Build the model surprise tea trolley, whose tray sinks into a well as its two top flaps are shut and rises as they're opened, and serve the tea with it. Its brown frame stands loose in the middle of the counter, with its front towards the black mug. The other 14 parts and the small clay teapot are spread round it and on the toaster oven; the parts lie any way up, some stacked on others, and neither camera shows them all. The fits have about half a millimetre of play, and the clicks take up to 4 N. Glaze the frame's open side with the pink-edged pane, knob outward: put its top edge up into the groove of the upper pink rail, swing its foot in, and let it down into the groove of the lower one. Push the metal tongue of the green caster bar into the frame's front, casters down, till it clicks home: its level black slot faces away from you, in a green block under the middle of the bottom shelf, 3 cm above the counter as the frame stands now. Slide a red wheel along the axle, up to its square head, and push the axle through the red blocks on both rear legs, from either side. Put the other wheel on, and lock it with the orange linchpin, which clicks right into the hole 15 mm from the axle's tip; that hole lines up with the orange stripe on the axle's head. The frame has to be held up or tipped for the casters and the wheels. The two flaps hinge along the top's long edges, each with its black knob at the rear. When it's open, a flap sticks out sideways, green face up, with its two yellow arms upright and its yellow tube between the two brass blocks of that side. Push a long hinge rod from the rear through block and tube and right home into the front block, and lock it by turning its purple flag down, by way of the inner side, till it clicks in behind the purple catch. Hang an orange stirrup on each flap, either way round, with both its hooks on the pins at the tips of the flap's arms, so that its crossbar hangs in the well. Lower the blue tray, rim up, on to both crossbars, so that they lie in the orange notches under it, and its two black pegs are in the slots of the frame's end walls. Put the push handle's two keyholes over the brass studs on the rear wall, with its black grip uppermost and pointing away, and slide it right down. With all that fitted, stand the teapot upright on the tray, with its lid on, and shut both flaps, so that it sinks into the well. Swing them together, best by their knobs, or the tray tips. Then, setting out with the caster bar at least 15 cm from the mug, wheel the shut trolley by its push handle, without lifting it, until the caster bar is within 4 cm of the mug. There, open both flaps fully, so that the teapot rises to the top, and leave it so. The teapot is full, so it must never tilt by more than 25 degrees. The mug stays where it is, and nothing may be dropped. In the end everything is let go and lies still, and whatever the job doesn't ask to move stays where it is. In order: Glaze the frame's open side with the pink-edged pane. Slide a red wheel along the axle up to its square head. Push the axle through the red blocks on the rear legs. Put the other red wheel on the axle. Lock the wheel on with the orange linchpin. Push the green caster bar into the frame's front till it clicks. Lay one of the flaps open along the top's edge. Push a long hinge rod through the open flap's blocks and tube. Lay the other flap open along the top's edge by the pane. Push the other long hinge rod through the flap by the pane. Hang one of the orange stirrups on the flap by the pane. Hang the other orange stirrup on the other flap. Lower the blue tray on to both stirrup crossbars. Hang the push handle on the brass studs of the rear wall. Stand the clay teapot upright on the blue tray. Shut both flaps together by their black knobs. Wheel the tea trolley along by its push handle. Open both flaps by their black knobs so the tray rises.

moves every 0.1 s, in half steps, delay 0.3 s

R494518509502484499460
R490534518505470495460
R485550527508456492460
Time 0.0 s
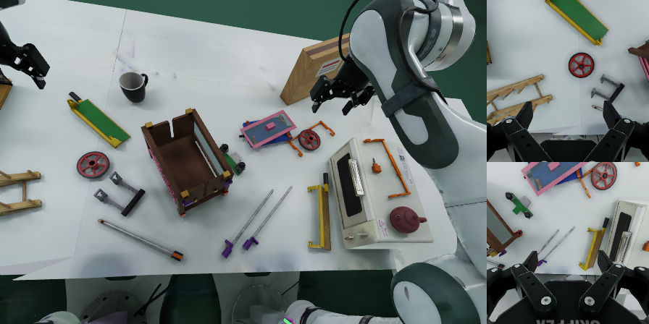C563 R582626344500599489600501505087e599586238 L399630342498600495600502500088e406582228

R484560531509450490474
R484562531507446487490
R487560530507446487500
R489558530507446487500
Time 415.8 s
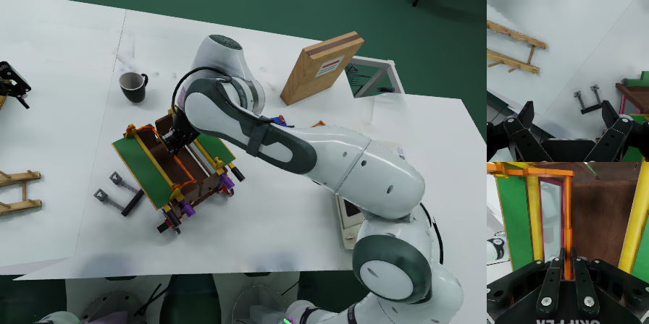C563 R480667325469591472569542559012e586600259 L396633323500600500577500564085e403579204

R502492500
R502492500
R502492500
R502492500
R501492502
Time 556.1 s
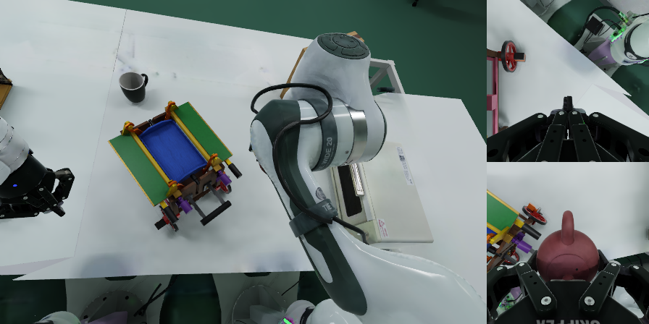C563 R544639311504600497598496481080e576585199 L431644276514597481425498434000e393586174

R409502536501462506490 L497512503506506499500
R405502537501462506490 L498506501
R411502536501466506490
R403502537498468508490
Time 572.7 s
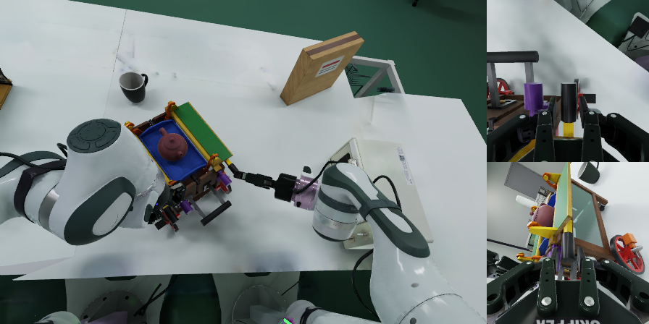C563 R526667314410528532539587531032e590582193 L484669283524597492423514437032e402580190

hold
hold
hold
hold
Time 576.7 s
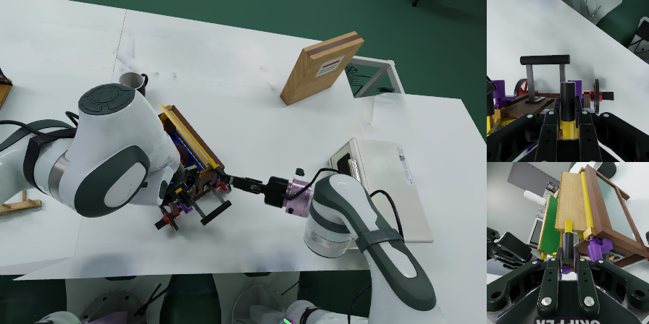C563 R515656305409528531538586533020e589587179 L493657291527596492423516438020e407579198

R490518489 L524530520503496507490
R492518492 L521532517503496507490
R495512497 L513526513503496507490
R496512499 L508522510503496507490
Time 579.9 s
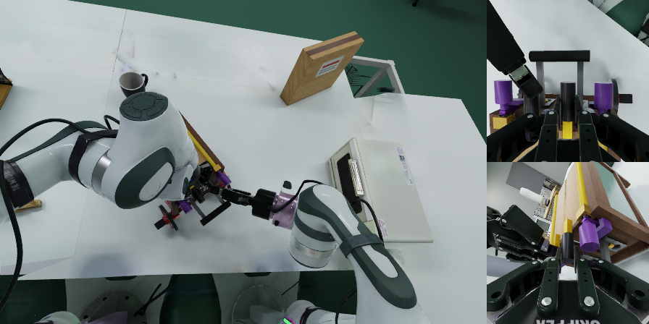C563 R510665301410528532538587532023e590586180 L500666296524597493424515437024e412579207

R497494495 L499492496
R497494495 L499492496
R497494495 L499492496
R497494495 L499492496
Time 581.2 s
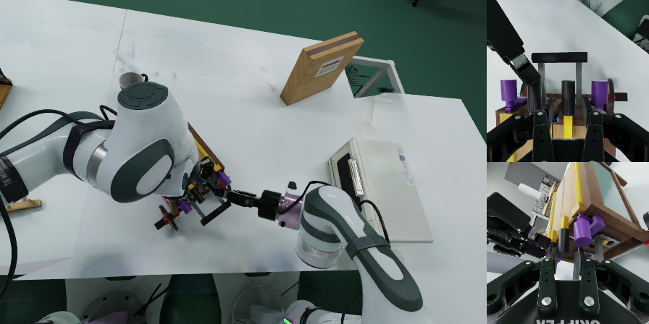C563 R515665299409529530539586533033e591587178 L499659296524597491423513437040e412579206

R570462541497510505500 L511472498505468514500
R565464548497510503500 L515478497505468514500
R566460559497512503500 L518480494507464514500
R566458567497512505500 L520482494507462514500
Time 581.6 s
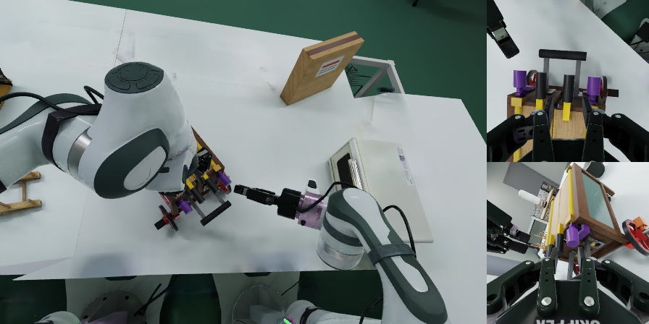C563 R528661302411530534541586532033e591589174 L498649296520598495431511429040e411579203

R562460566497510505500 L520484494507464512500
R563462571497510505500 L522488493509464513500
R567462573497510505500 L524492493509462513500
R561464572495508505500 L524494495510464511500
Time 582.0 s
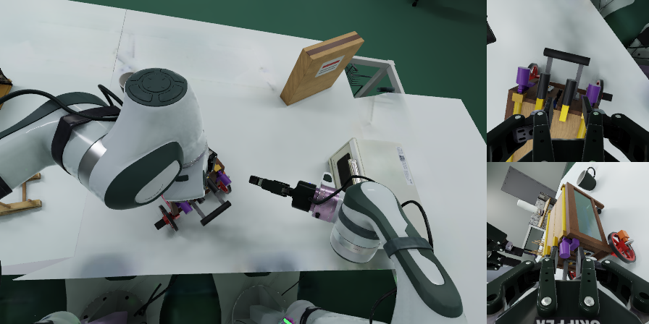C563 R539658309413530539543585531033e590588176 L501647293514599500442509419040e412579202

R543470553495506505500 L530500493512460511500
R524478537495504505500 L535504492511456513500
R509482521497502505500 L540514489513452513500
R505484514497502505500 L544520490516450512500
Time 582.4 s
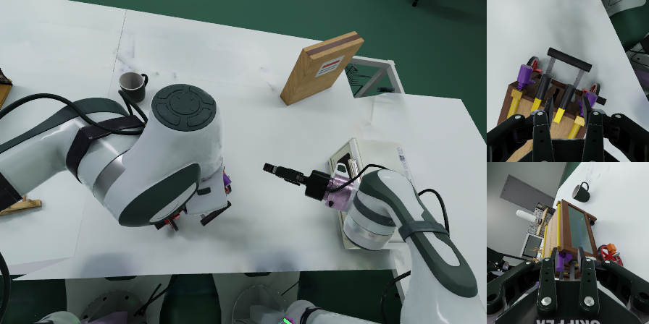C563 R547655316414530542544585529033e590586181 L504645291509599505455509411040e413579202

R504482511 L543528492516448510500
R504484509 L541532493517448508500
R503490505 L538536497519448507500
R501496502 L535540498519450507500
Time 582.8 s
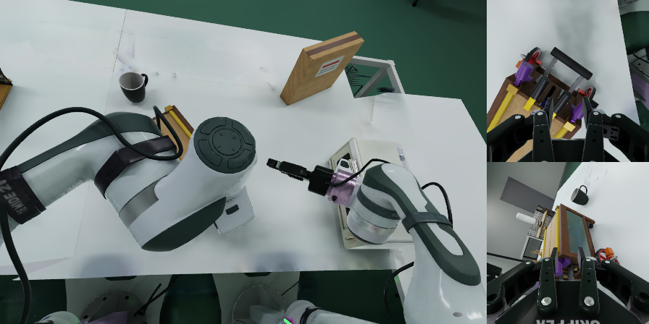C563 R548654319414529542543586528033e590585184 L508647287500599513475513404040e415579202

L533544502521450505500
L533546502521450505500
L530548503522452503500
L528550503522452501500
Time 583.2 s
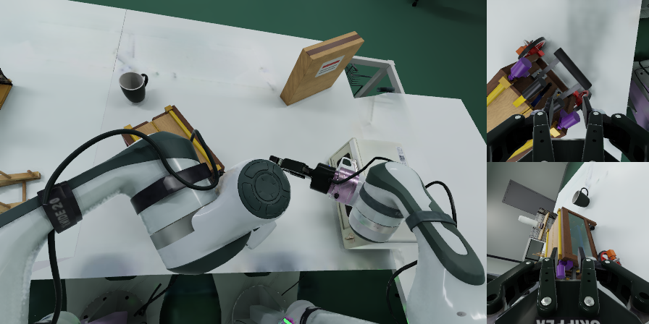C563 R549652320414528543542587527033e591585184 L512653284489597522502522403040e419580204

L526550502523452499500
L524552502525454500500
L523550499525456500500
L523546499521462499500
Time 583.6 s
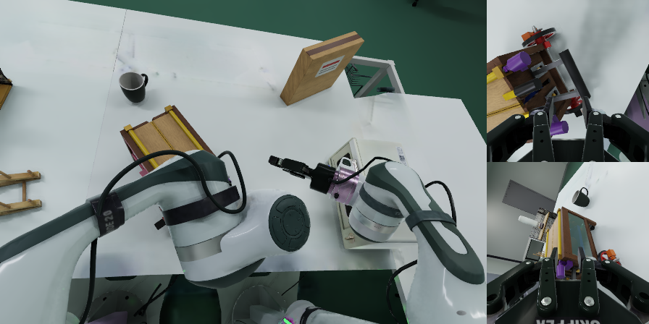C563 R549653320414528543542587526033e591585184 L514660284480594529525534409040e422580208

L523540497519468496500
L523528499513480497500
L521522499511484496500
L521520499511486496500
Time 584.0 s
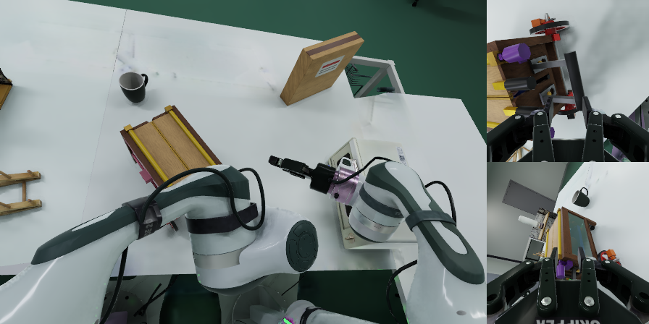C563 R549653320414528543542587526033e591585184 L514666284472589535542544421040e425581212

L519522498511484496500
L519524496511484496500
L521526497511484496500
L521522497509490496500
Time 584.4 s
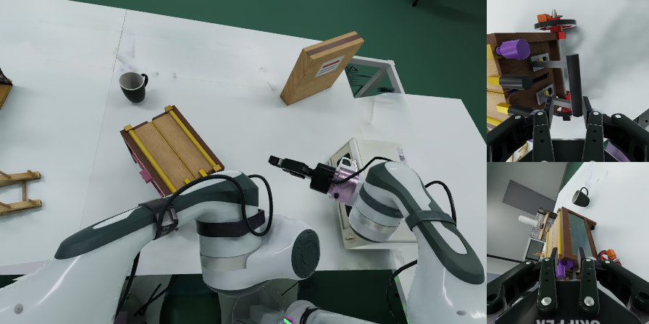C563 R549653320414528543542587527033e591585184 L514669284469587537549548427040e427582214

L521516497505494497500
L521510497
L521506497
L521506497
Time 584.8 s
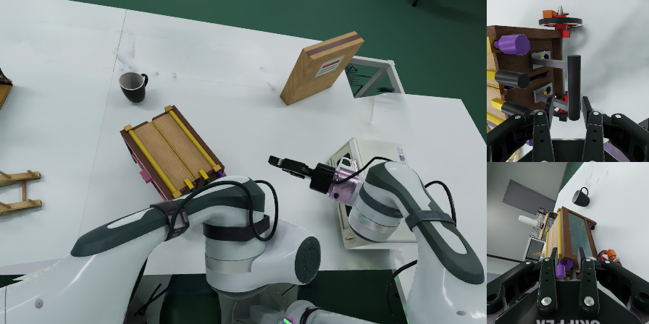C563 R549653320414528543542587527033e591585184 L514671284467586539553551433040e428582216

L519506496
L517508496
L513506499
L508504500
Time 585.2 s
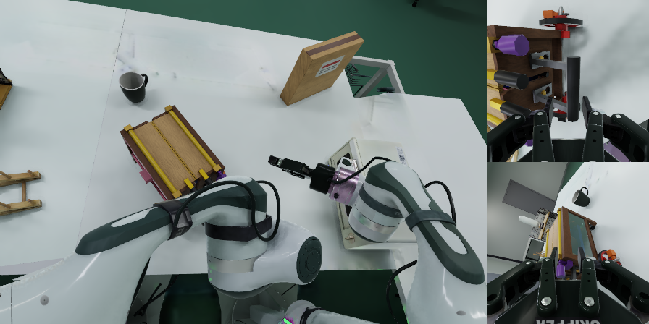C563 R549653320414528543542587527033e591585184 L515671284467586539554551434040e429583216

L504502501
hold
hold
hold
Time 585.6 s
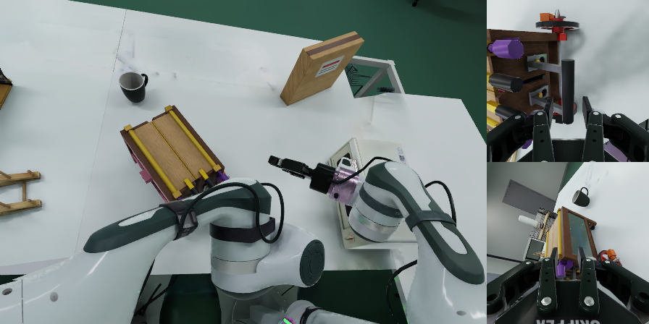C563 R549653320414528543542587527033e591585184 L516672284467586539554551433040e430583217

L494514507
L491524512
L488534516
L488530516
L486530515
L487526513
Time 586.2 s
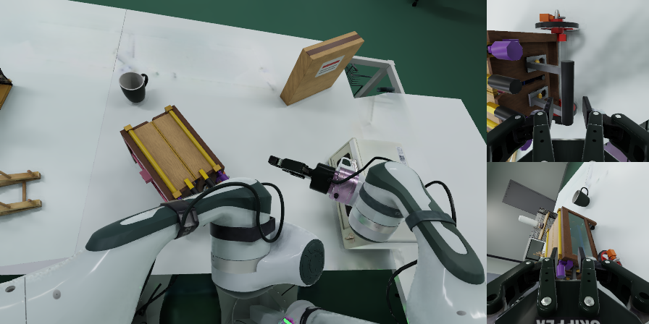C563 R549653320414528543542587527033e591585184 L517673284467586539554551433040e430583218

L487524513
L485524513
L485524513
L485524513
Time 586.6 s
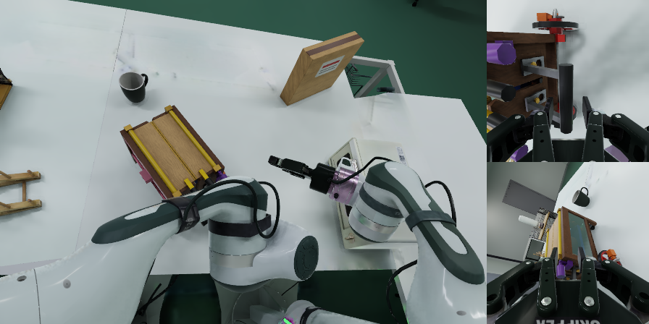C563 R549653320414528543542587527033e591585184 L516676286467586539554551433040e430584219

L487522511
L487516509
L490512508
L490508506
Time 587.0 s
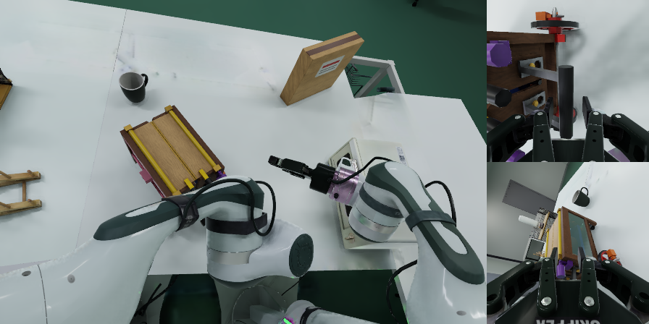C563 R549653320414528543542587527033e591585184 L515679287467586539554551433040e431584220

L490506506
L491506504
L491506504
L491506504
L491502502
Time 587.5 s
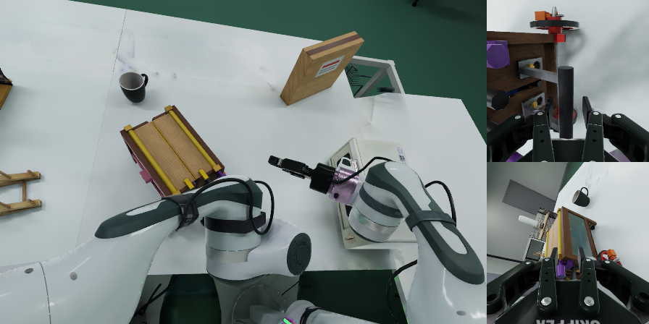C563 R549653320414528543542587527033e591585184 L515680287467586539554551433040e431584220

L494498501
L496494499
L496492499
L498494500
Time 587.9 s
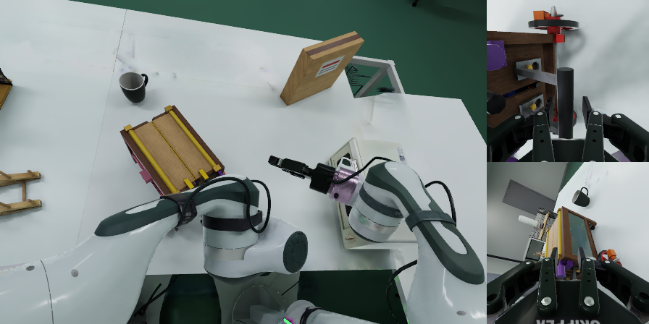C563 R549653320414528543542587527033e591585184 L514682288467586539555551433040e430584220

hold
hold
hold
hold
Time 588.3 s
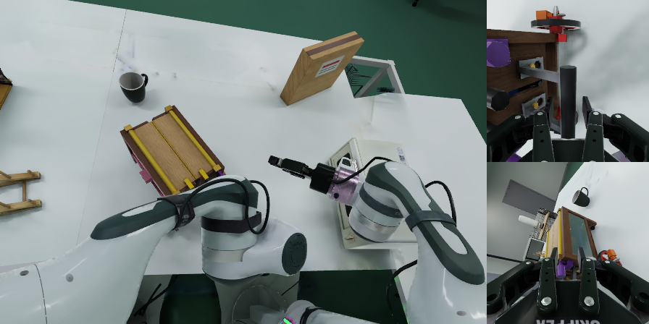C563 R549652320414528543542587527033e591585184 L513680288467586539555551434040e430583219

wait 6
L502502499500500500460
L502502499500500500460
L502502499500500500461
L502502499500500500478
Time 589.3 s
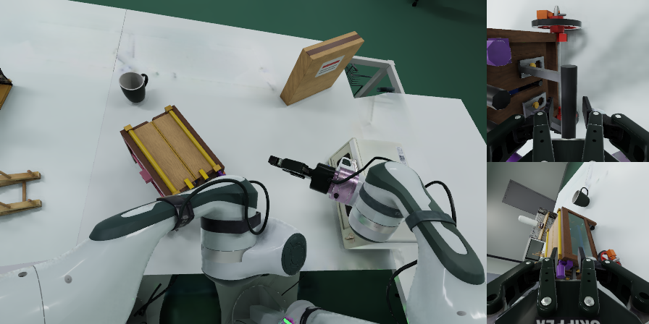C563 R549653320414528543542587527033e591585184 L513680288467586540555551434039e430583219

L502502499500500500481
L502502499500500500481
L502502499500500500481
hold
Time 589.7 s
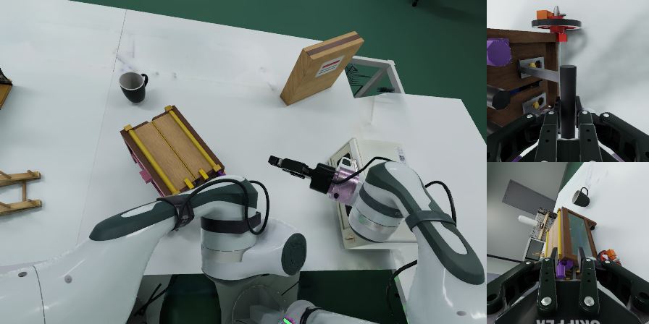C563 R549653320414528543542587527033e591585184 L513680288467586540555551434020e430583219

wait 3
L504506491500504500490
L506508483500508500490
L508508475500512500490
L509508469500516500490
L508506465499518498490
L507506463498520500490
L503506472498516500490
L499506479498512501490
